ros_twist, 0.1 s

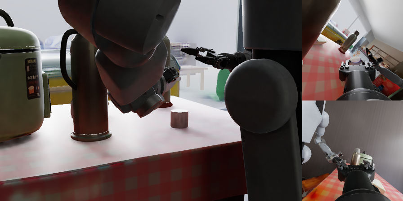R 340 -67 222, 22 96 18, 93 -26 25, 82. L 346 18 146, 54 -84 -7, -59 -44 68, 55. Camera -371 718 273, 73 -65 -18, -67 -75 0

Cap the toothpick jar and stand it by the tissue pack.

right_twist: {linear: {x: 0.000, y: 0.000, z: 0.000}, angular: {x: 0.00, y: 0.00, z: 0.00}}
right_gripper: {position: 0.082}
left_twist: {linear: {x: -0.032, y: -0.025, z: -0.069}, angular: {x: 0.99, y: -0.65, z: -0.29}}
left_gripper: {position: 0.015}
